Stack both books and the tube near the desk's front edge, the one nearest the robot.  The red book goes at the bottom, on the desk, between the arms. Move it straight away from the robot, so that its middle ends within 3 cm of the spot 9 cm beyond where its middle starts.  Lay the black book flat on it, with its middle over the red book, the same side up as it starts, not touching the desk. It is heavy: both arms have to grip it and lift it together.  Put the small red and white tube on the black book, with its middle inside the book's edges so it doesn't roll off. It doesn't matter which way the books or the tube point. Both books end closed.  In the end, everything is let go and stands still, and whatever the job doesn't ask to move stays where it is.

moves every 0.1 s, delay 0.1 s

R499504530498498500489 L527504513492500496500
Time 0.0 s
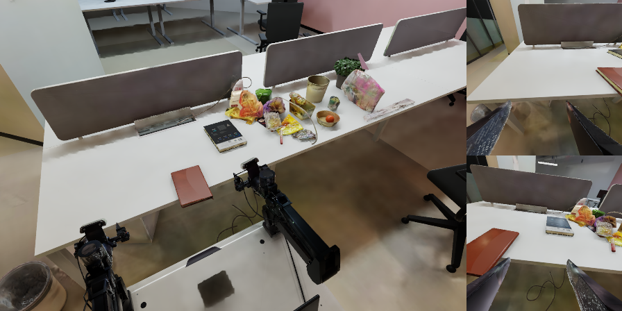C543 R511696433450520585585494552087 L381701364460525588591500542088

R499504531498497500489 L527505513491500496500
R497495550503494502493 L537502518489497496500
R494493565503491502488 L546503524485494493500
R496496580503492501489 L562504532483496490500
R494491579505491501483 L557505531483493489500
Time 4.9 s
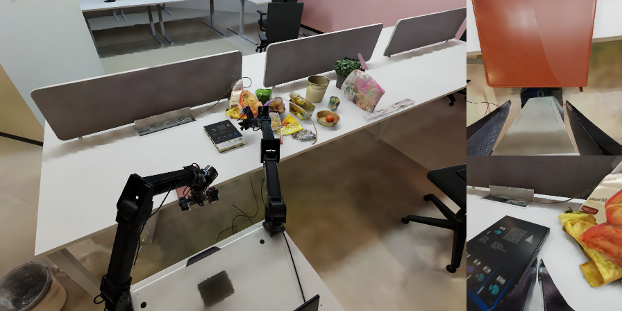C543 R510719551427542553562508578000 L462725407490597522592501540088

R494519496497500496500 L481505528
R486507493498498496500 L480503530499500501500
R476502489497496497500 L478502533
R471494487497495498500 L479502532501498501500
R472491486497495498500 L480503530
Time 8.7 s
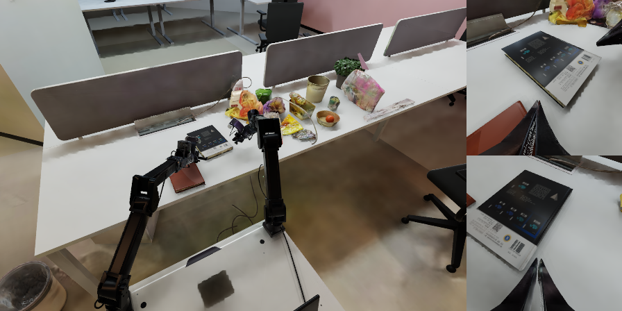C543 R501719514438571532547502588000 L451719485520553582597500476000

R500496499 L503499501
R500497500 L503499501
R499498500 L503500501
R500497500 L502501501
R500498500 L502500500
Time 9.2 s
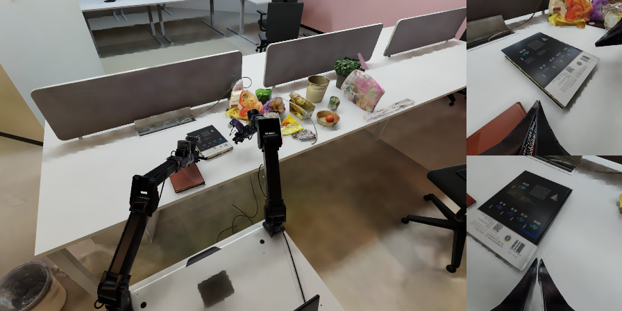C543 R501719513438571532547501588000 L452719486521553582597500475000

R500497500 L502500500
R500498500 L502500500
R500498500
R500497500
R500497500
R500498500 L502500501
R500498500
R497509503500498500500 L501510501
R495521505500496500500 L500520502502500499500
R492524501499496500500 L503522503
R490519496499497501500 L506519504
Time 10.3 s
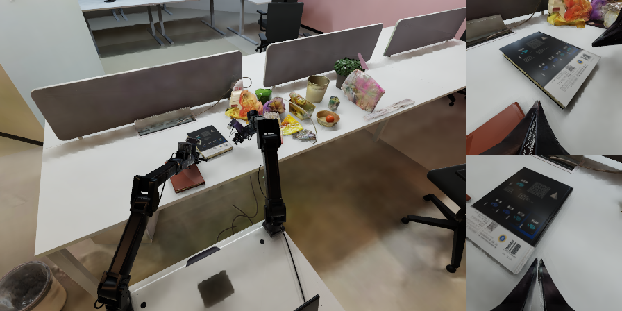C543 R500723515438572531545501589000 L452723486522551583597500475000

R476506486498495504500 L525503502502504498500
R464502477496492507500 L542496498502508496500
R454498466492489511500 L559488491504514494500
R443494455488484515500 L571481486505519491500
R446494446486483516500 L580482476504523490500
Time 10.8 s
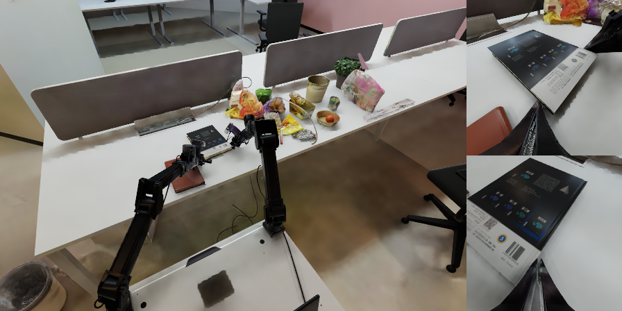C543 R496727513437572529543501590000 L457725487523550584596501473000

R449495437484483516500 L590484466503526489500
R458495426483484517500 L593483455501527490500
R465495419483484518500 L595482448500527490500
R471494414484484519500 L598481442500528490500
R475493413484485520500 L599480439500529489500
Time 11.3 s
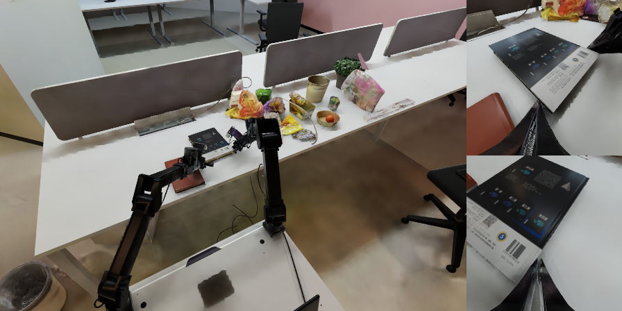C543 R500728503439574530545500589000 L460725479522553582596502473000

R477491413485486520500 L598477438501529488500
R478490415486486521500 L595475439501528487500
R479490417486487521500 L593471442502527486500
R480490418486487521500 L590469443502526486500
R481490418486488522500 L588466445503525486500
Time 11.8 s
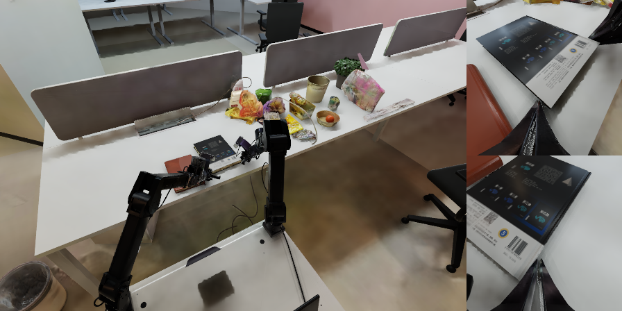C543 R511728482441574531547502588000 L471727458526561575594502466000

R482490418486488522500 L585463447504524485500
R482490419486489522500 L582461450505523484500
R483490419486490523500 L579459452505521484500
R483490419486491523500 L577458454505520484500
R483490420486492524500 L574458455505519484500
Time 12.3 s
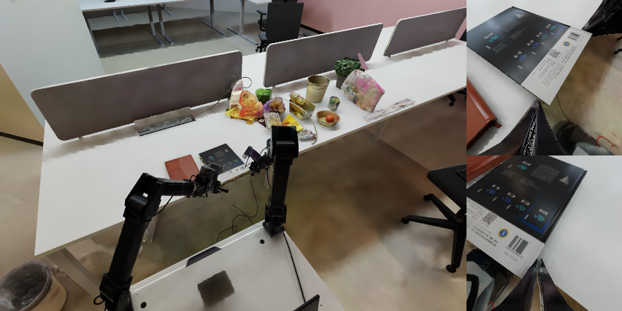C543 R522728463442575532549501587000 L483727437531567568591501458000

R478489428486492524500 L568458463506517483500
R475489435486493524500 L564457471506516483500
R469487452489492523500 L550458489508511484500
R466486466491492522500 L539458503510508484500
R473488481495494518500 L523472507508504489500
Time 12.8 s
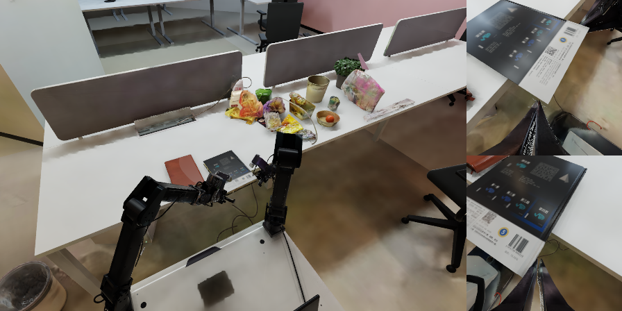C543 R529728450442575532550501587000 L489727425532571563589500454000

R482489490498496513500 L510485506505501493500
R491490499501498508500 L496496504502498498500
R500491508504500503500 L483507503498495503500
R512491504504500503500 L481502498498496503500
R525493497 L483497491498497503500
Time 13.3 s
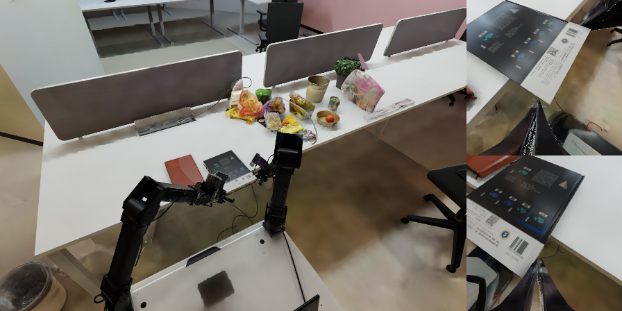C543 R529726451440573534549499587000 L488728425531571563589500455000

R519496490513490497514 L493493491502481486514
R506499486524480493509 L501494492505464469509
R500499487533474490514 L506496494506453458514
R501498491536474489508 L506492496507450454508
R500498492537473488514 L503493497507449454514
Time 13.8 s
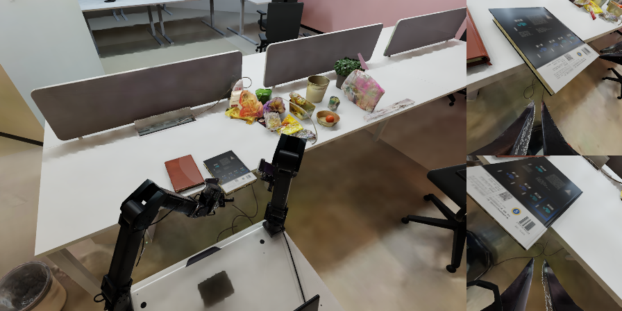C543 R536725447439567543528467590014 L486726420524559577595470494014

R499497493537473488510 L501497495506449454510
R498497493537473488514 L499499495506449455514
R498498492537473489510 L499498496507449455510
R495499492532479492525 L497501498510460461525
R492499492527485496521 L496503499514470468521
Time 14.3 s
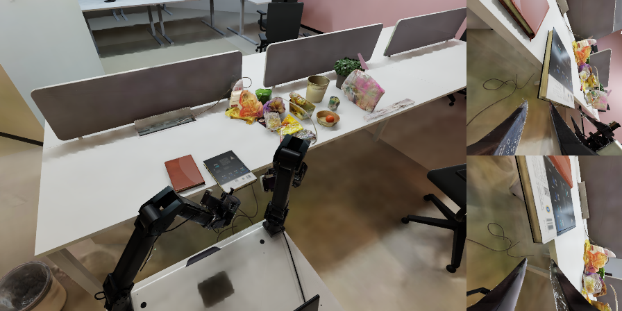C543 R537725445433553552485422560039 L490724418494542590538417541039

R490499492524488498531 L498504502518476472531
R491498493523489498521 L502499503520478472521
R493498495515493500512 L501498501513485481511
R496498497507497501500 L498498500506492492500
R497498498 L495499501502496498500
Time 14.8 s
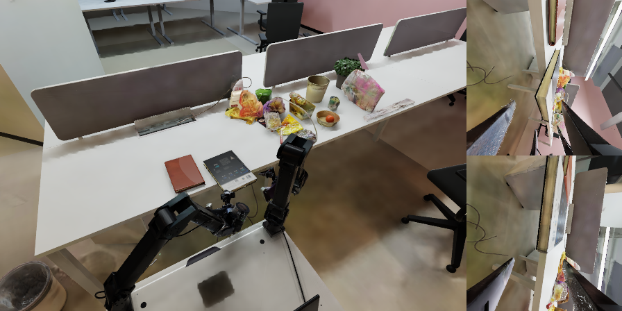C543 R534725442427540555472409529075 L492725418480528594492404526074

R497499498 L495502500
R497499498499500503500 L495503500
R497499497499500503500 L495503500
R497499497499500503500 L495503500
R497499497499500503500 L495503500
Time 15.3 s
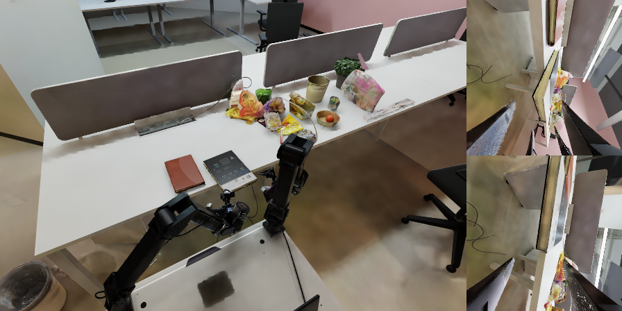C543 R535725443427540555471408527075 L492724418479527594490404525074

R497499497499500503500 L495503499
R497499497499500503500 L495503499
R497499497499500503500 L496502500
R498499498499500503500 L497502500
L497502500
L497502499
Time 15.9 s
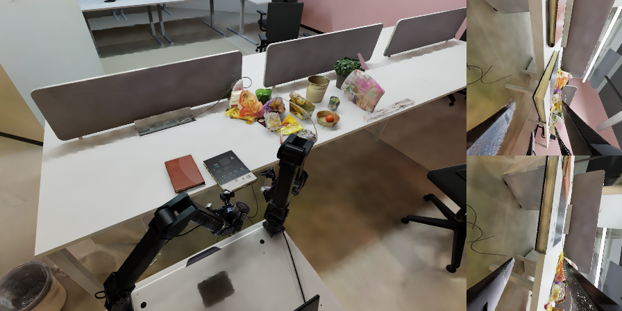C543 R534725442426538555473408527075 L492725418479527594490404525074

L497502499
L497502499
L497502500
L497502499
L498502500
L498501500
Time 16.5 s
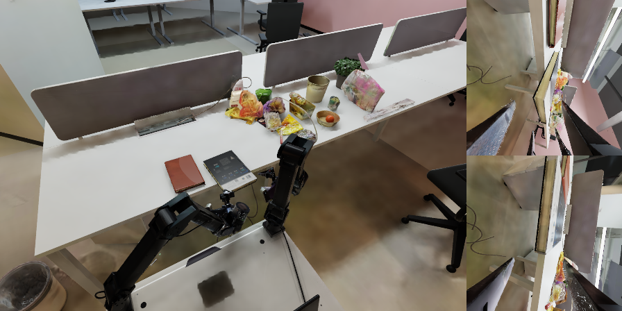C543 R534725442426538555474408528075 L491725418478526594490404525074

L498501500
L498501500
L498501500
L498501500
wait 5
R488500505500498503500 L502501512500498500500
R475501510501495506500 L503501525500496500500
R471500515502494508500 L502501531500496500500
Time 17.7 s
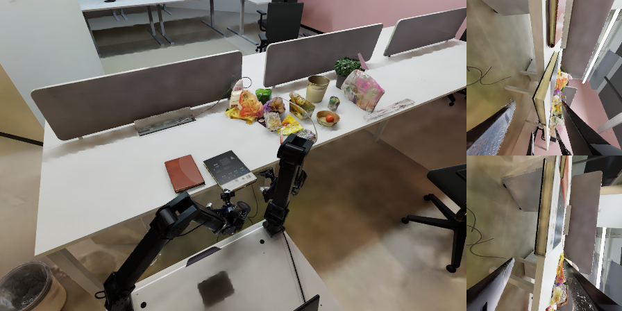C543 R531725442424536553475407528075 L492725421476526594489404524074

R473498516502494509500 L501502531500496501500
R475497516502494509495 L503502528499496501496
R476497514503494509495 L505502525499496502500
R480497512502497505492 L503502520499498501492
R484496511502500502494 L501502517499499501494
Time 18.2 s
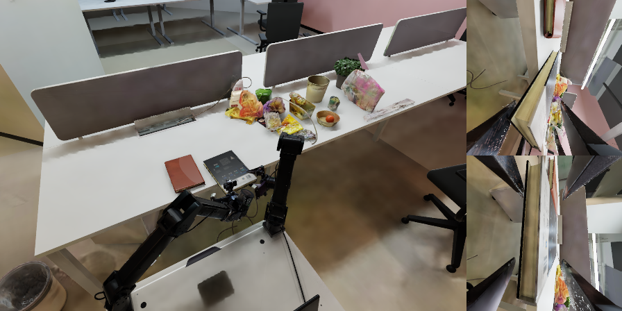C543 R518726448414524545486404524070 L493726435469526591488403523069

R492497508501502500477 L501501510499500501477
R499499506501502499479 L502500504500501501480
R502500504501502499489 L503500500500502500489
R501499503 L503500499
R501498503 L503500499
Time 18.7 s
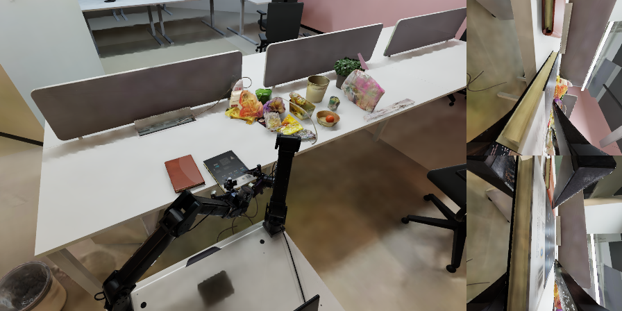C543 R515725450413523545487404524046 L492726439467526591488403523046

R500498502 L504499500
R500498502 L504498500
R498490506501501499484 L501490504500502500484
R495481511501501499484 L499481509500502500484
R495473509502499500460 L499474508500502500461
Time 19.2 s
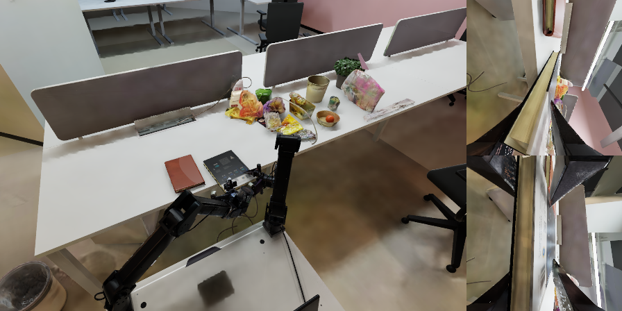C543 R515724451415524546486404525036 L492726439467525591488403523035

R497472505503499501468 L502472504499502500469
R498475500500500501474 L503478500498502500475
R499473500500499501474 L503476499499502500475
R495463499504498503475 L500466499502502501476
R492456499507498504490 L498458498504502503490
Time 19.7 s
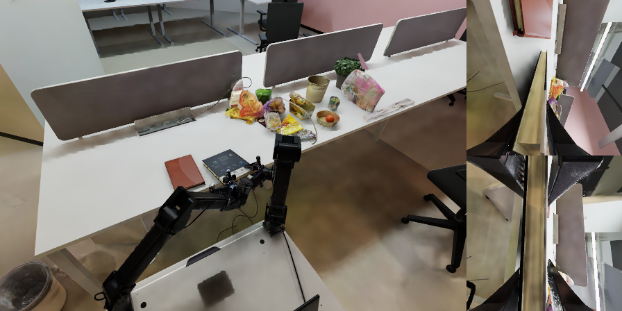C543 R514714452415525546486404525025 L491715441467525591487403522024

R488453499510498505490 L494455497506502505490
R484452499512497506490 L491454496508501506490
R470466496510498505490 L476468494506502505490
R457478494507499503490 L463481493503503503490
R446484493506502502490 L451488493501505502490
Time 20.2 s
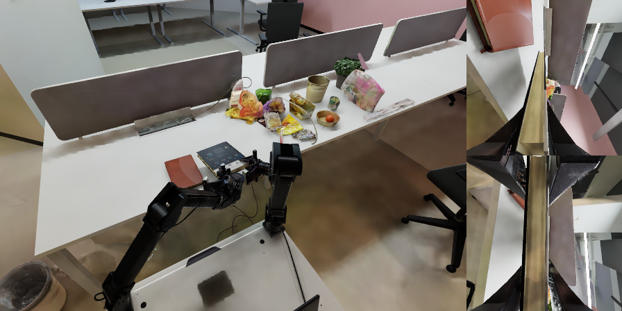C543 R506701450414518548490403520025 L482702439467518593492402516024

R441484493507504502490 L446488494501507501490
R437481493508504502490 L442486495502507501490
R437479494508505503490 L441484495504507501490
R440479495508504504490 L445483495504506501490
R444478497509504505490 L450482496505506502490
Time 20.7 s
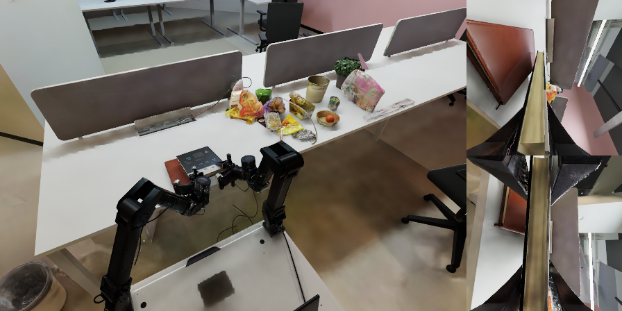C543 R478703444417523551488403523024 L454704435473521594492402520024

R457481500509503505490 L463485498504504502490
R468484502508503505490 L475488500504503501490
R476489503507502504490 L481493501503502500490
R478491503506502504490 L482496501503502500490
R485486504507502504490 L491491502504502500490
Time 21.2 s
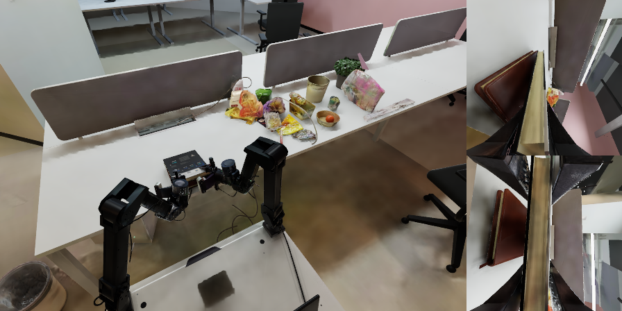C543 R461706442418525552487404525024 L437707433476524594492403523024

R492482506508502505490 L499485502505502501490
R497481505508501505490 L502485502505501501490
R497481505507501505490 L502485502505501501490
R497481505507501505490 L502484502505501501490
R497481505507501504490 L502484502505501501490
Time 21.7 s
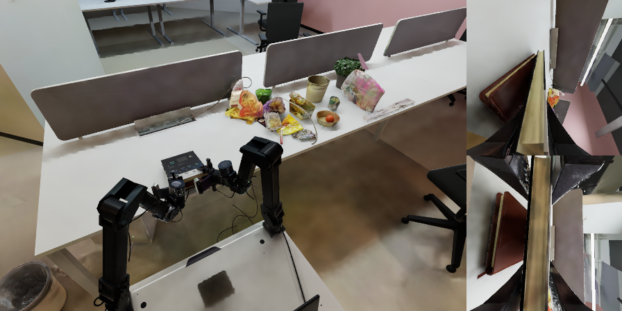C543 R459707442419525553487404525024 L435708432476525594492403523024

R497481505507501505490 L502484502505501501490
R497481505507501504490 L502485502505501501490
R497481505507501504490 L502484502505501501490
R498481506507501504490 L503485503505501500490
R498481506507502504490 L503485503505501500490
R498481505507501504490 L503485503505501501490
R498481506507502505490 L502485503505501501490
R497487507505502504490 L502491504503501500490
R497492508504502503490 L501496505501501499490
R497495508503502502490 L502500505500501498490
R498498507502502501490 L503503504500502497490
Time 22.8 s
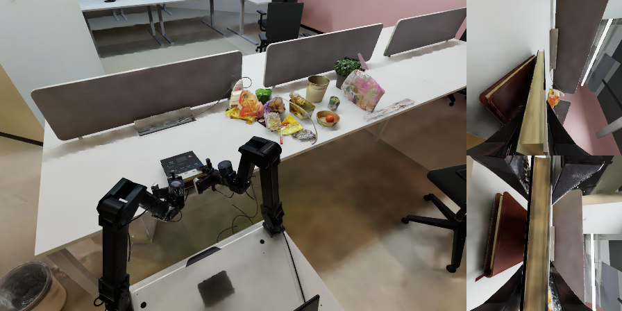C543 R458708442418524552487404524024 L434708433475525594492403524024

R499502506497502499514 L504506503496502495514
R499505506493502497500 L505509502492502493500
R500508505490502495524 L506512500488502493525
R499500506490502497514 L504506500489501492514
R500499502492502499512 L505506497491501492512
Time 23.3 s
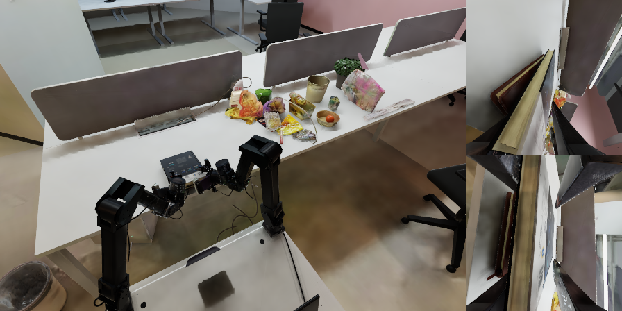C543 R458713443420536549480408534046 L435713433477537590487407535046

R503502497493502499506 L507508492492500493505
R504503493495502499508 L508509489493500494508
R504502491495502499506 L510508488494500494505
R504505490498502501500 L510510488497500495500
R506508490 L510513487499500496500
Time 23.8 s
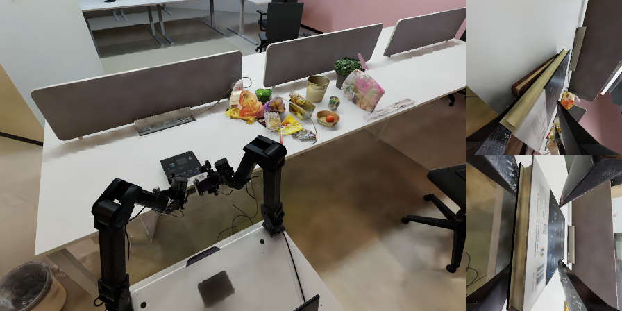C543 R460717439423546544475415546060 L437718429480550584481414547060

R509503483502502503500 L513507480
R512495478503503503500 L515500474502499498500
R520482484502507500500 L509494468
R527474494502512498500 L501488468
R535474502500515495500 L493483469
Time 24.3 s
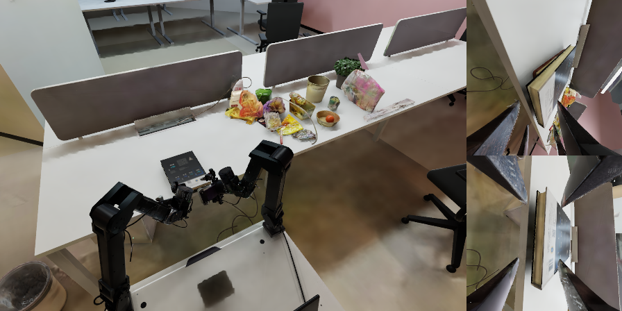C543 R466717429424547545476415547060 L442718418482549585480413546060

R541480504498515492500 L489484469
R547482521491522497500 L484488472496505512500
R552484538484530502500 L478492475494511525500
R554484547480535507500 L474494476493515533500
R554485548479534509500 L473492477492516535500
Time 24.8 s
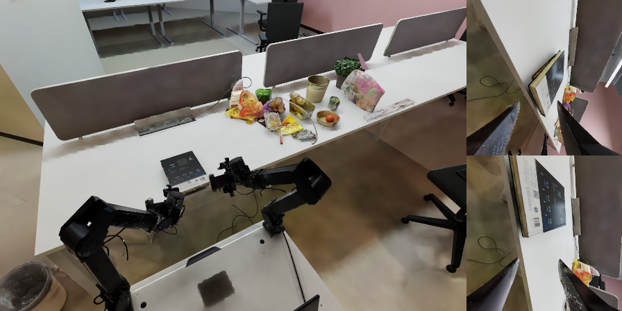C543 R487708437443557560491424564060 L435709405480547586498412548060

R551491545483532511500 L473492478492517536500
R548496543488531513500 L473493478492517536500
R546499541491531513496 L472495477492518536500
R546496544492531514500 L473494477491518536500
R546494545493532514495 L472495477491518536500
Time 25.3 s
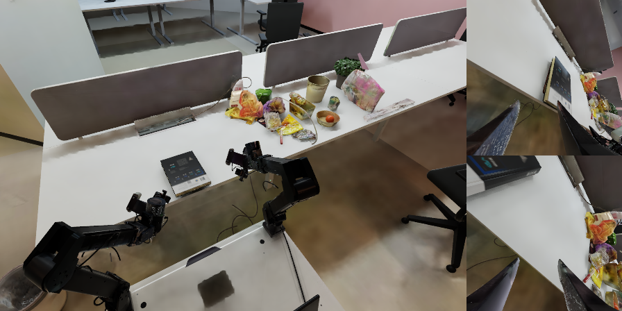C543 R511707457465566567538445574058 L421702396477542587553430548060

R546494545493532514500 L472496477491518536500
R547495544493532514500 L471498477491518536500
R548496543493532513500 L472497478491519535500
R547497542492532513495 L471498478490519535500
R546498541492532513495 L471499477490519535500
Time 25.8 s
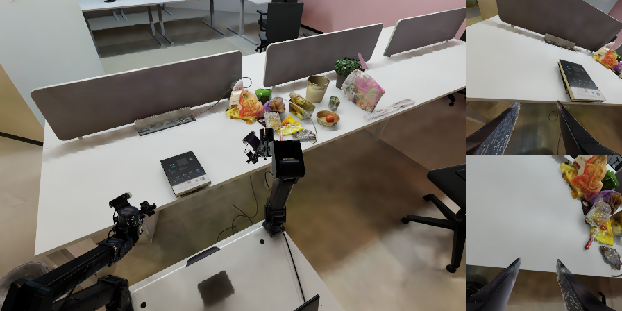C543 R532707476485571568580468551053 L405696386476537590590474535060

R546499539492533512495 L485504485492514523500
R546499538491533512500 L500508494494509510500
R544499538491533512500 L506508499496505502500
R544500536491533512500 L504506500498503500500
R537504532495525507500 L503505500498502499500
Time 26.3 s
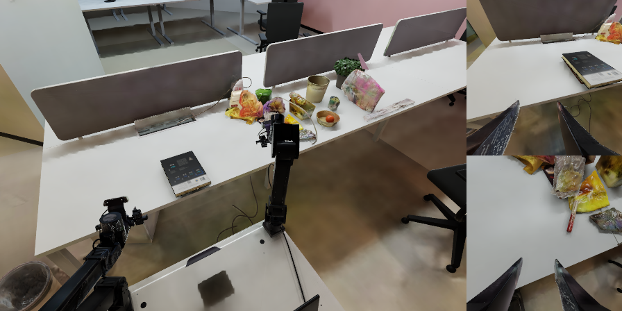C543 R552708495500581559599493510048 L399695381478537590597501524060

R532507530498516503500 L504504500
R527510530501510501500 L504504500
R526510531502508500500 L503504500
R525510532502508500500 L503504500
R524509532503508500500 L504504500
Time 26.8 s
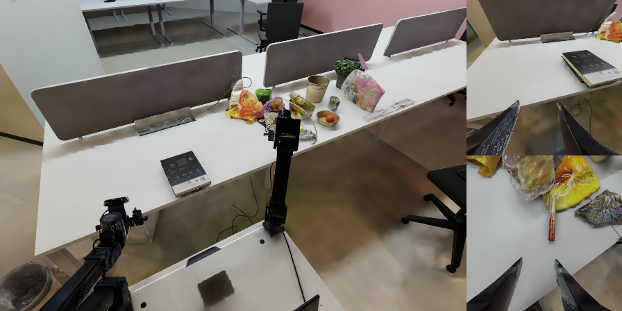C543 R565715508506584554599500489048 L399696381478537590597501524060

R516503520503506499500 L503503500
R509498509502504498500 L503503500
R505493506503502498500 L504504500
R505493505503502498500 L503504500
R504494504502502498500 L503504500
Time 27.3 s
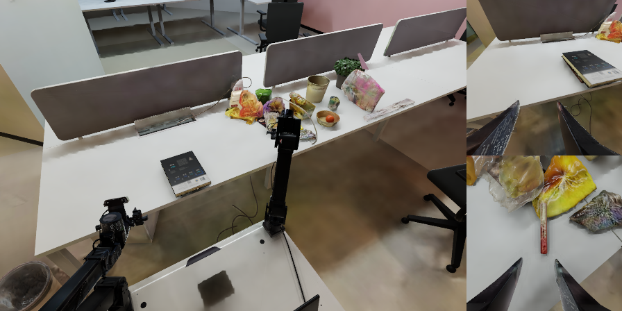C543 R569718514507584554599502484048 L399696381478537590597501524060

R504494504502502498500 L504504500
R504494504502502497500 L504503500
R504494504502501497500 L503503500
R505494505502501497500 L503504500
R505494504502501497500 L504504501
R504494504502502498500 L504504501
